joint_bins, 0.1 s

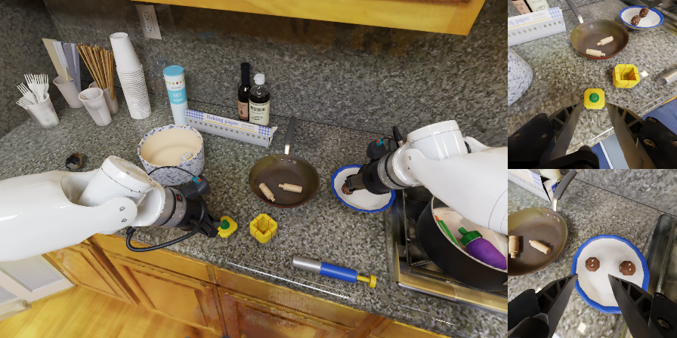R joints 32 -57 -47 -74 121 39 3, 638 -178 87, 48 22 -85, 40 -91 0, 47. L joints -55 -25 57 -123 -118 38 18, 453 166 83, 48 -31 -82, -54 -84 0, 39. Camera 87 -15 668, 68 15 -72, 21 -98 0

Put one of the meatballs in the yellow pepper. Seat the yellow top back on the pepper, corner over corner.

128 128 128 128 128 128 128 157 128 128 128 128 128 128 128 131
